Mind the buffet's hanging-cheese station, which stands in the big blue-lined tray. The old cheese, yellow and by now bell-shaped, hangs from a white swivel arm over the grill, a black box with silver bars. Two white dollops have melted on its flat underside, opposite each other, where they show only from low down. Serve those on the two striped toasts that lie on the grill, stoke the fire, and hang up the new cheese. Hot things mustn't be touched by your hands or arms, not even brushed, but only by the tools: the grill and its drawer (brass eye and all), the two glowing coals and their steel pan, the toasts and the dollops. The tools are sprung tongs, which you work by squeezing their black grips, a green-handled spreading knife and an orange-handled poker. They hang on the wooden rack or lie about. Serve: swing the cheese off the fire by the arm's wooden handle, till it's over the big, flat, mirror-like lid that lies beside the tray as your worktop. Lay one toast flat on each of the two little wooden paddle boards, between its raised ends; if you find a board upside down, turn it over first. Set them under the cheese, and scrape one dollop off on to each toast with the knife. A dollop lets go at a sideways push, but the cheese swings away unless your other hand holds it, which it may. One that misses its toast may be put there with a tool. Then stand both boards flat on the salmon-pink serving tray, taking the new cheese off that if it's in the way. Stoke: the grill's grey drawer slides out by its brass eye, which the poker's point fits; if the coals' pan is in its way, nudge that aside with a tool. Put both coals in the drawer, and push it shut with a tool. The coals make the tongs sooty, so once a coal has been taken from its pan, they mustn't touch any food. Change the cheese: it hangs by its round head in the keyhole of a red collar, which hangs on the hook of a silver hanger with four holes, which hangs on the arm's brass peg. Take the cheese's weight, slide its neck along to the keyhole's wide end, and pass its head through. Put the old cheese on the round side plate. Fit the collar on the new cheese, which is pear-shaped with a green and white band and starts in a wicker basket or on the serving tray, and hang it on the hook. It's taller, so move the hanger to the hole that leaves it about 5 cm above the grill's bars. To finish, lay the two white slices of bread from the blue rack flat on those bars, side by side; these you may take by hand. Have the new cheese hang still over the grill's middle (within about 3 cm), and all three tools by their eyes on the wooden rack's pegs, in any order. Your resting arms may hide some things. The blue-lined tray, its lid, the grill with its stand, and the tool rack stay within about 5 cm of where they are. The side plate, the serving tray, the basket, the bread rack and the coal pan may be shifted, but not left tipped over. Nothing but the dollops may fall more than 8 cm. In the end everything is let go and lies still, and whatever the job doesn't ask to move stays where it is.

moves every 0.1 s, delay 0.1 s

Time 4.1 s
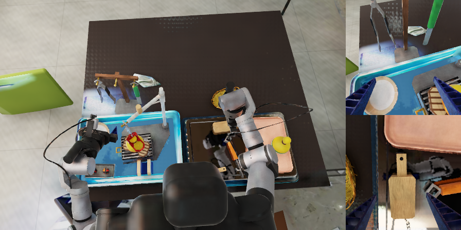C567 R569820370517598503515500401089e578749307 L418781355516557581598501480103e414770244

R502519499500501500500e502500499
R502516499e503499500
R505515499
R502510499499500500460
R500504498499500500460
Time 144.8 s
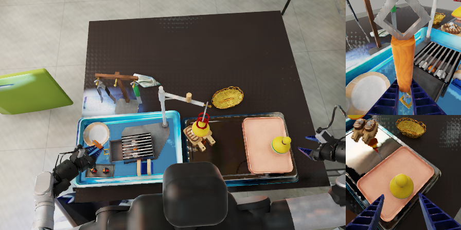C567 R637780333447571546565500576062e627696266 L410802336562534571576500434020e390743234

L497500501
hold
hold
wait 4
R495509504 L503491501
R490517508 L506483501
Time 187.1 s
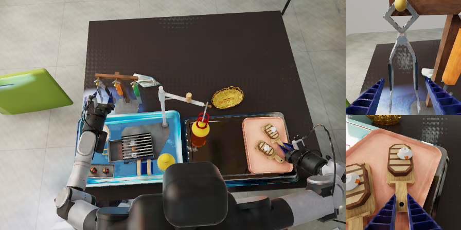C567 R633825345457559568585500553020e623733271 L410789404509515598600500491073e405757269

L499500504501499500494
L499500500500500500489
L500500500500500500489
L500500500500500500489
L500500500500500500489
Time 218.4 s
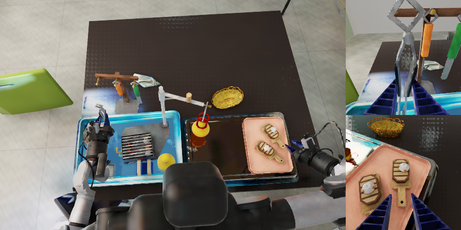C567 R635807341457559568585500553036e628713268 L414786375504512599600498497025e406764239

L494500521
L497500517500502500500
L496501519
L495498520
L497500513500501500500
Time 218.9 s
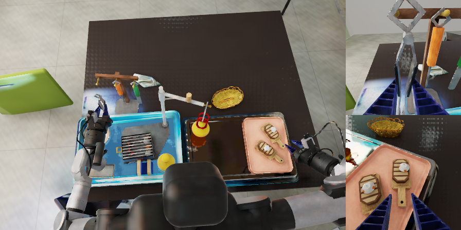C567 R635807341457559568585500553036e628713268 L411786386506512599600498495025e404762250

L498500511
L497500510
L498499509500501500500
L498500508
L498500507
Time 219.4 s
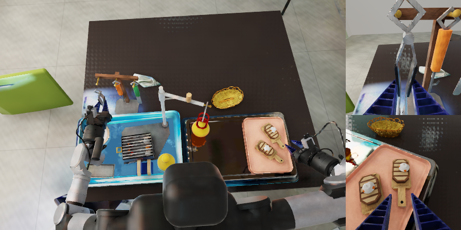C567 R635807341457559568585500553036e628713268 L410787391507512599600499493025e403761256

L499499506
L498499506
L498499506500501500500
L499499504
L499500502
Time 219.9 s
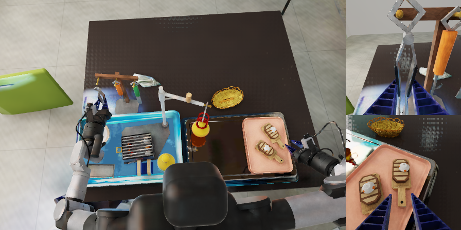C567 R635807341457559568585500553036e628713268 L410786393508512599600499492025e403760259

hold
hold
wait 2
L499500502
L497500504
L496500505
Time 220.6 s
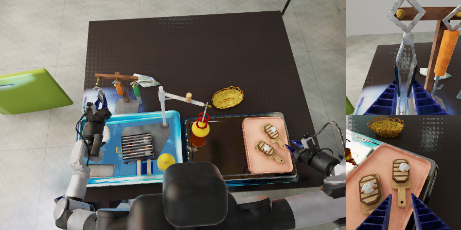C567 R635807341457559568585500553036e628713268 L409787394508512599600499492025e403760260

L496501505
L497501505
L497501504
L499500505
L500501506
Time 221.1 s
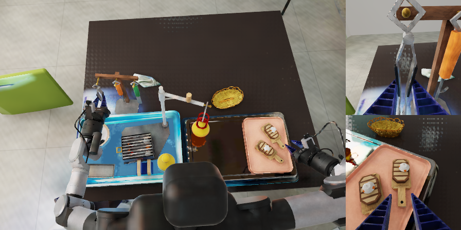C567 R635807341457559568585500553036e628713268 L408787397508512599600499492025e404759263

L501500506
L501500506
L501500506
L501500506
L500501506
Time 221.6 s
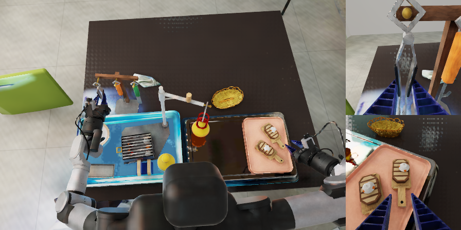C567 R635807341457559568585500553036e628713268 L408787400508512599600499492025e405759266

L500500506
L501500504
L501501504
L501502505
L500502505
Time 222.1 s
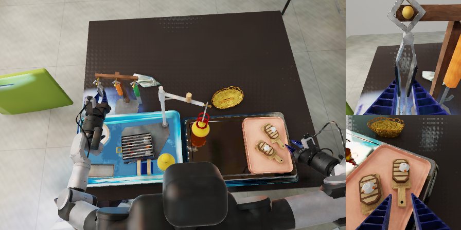C567 R635807341457559568585500553036e628713268 L408787402508512599600498492025e406758269

L501502505
L501504504
L501505503
L500505502
L499502502
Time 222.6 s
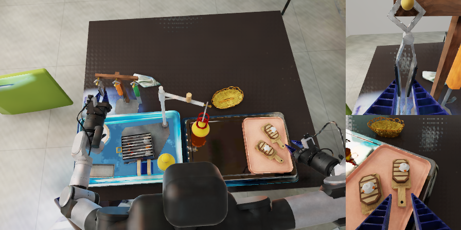C567 R635807341457559568585500553036e628713268 L409789404508512599600498492025e407759271

hold
hold
hold
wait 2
L499501499500500500540
L499501500500500500540
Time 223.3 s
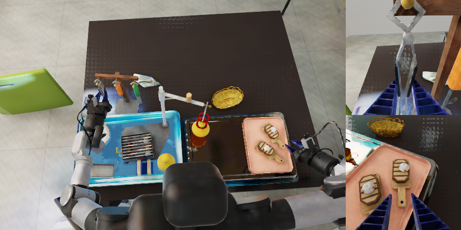C567 R635807341457559568585500553036e628713268 L409789405508512599600498492037e408759271

L500501500500500500537
L501501500500500500517
L501499500500500500506
hold
hold
